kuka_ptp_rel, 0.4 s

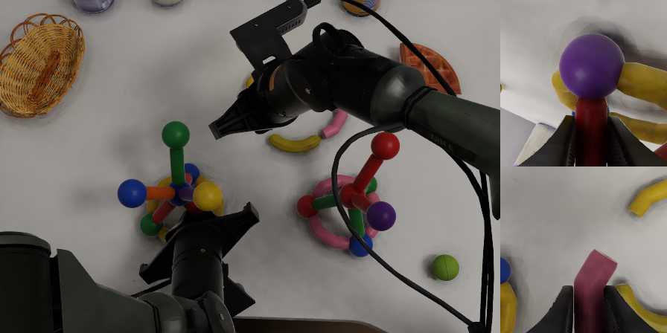R joints 41 114 -78 2 37 9, 338 8 115, 25 30 -92, 56 -82 -12, 16. L joints -78 114 -37 80 50 -5, 217 81 50, 74 7 -66, -41 84 -36, 17. Camera -2 4 805, 36 1 -93, 2 -100 -1

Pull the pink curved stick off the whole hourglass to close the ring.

R: PTP_REL {A1 -1.95, A2 7.56, A3 -2.14, A4 2.99, A5 -5.25, A6 1.16}
R: GRIP(0.9)
L: GRIP(4.3)
